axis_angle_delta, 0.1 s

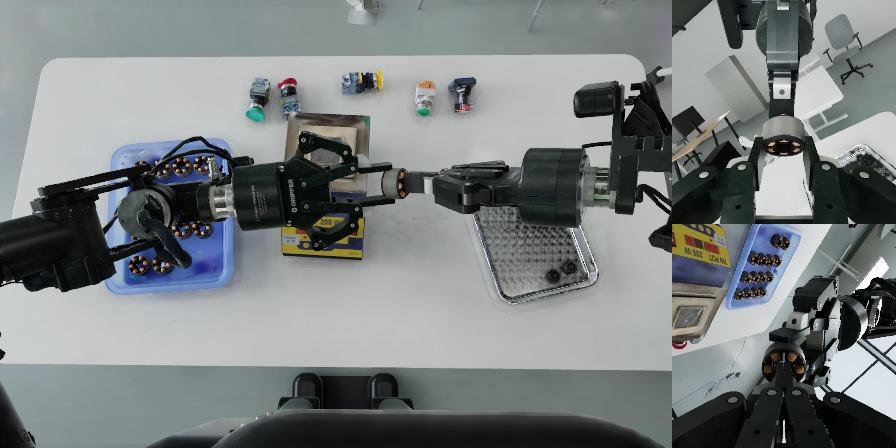R 333 -70 349, 21 86 -46, -51 50 70, 0. L 338 -34 329, 13 -99 0, -84 -11 -54, 34. Camera 135 1 859, 28 3 -96, 2 -100 -3

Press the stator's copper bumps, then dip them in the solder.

right position: -0.2 0.2 -0.2; rotation: 0.12 0.85 0.52 0.7; gripper: 0.0
left position: -0.2 -0.2 0.2; rotation: -0.64 -0.20 -0.74 0.4; gripper: 2.2
